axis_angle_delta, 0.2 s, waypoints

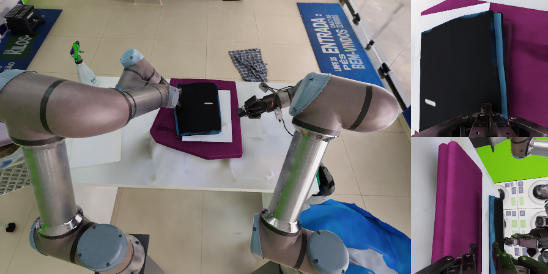R 592 -115 92, -16 93 -32, 0 33 94, 26. L 617 160 100, 6 -50 -87, -9 86 -50, 1. Camera -129 42 964, 56 -1 -83, 2 -100 2

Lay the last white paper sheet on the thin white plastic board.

right position: -0.2 1.5 -0.4; rotation: 0.85 0.51 -0.15 0.1; gripper: 2.6
left position: -0.1 0.0 -0.3; rotation: 0.53 0.85 -0.04 0.3; gripper: 0.0
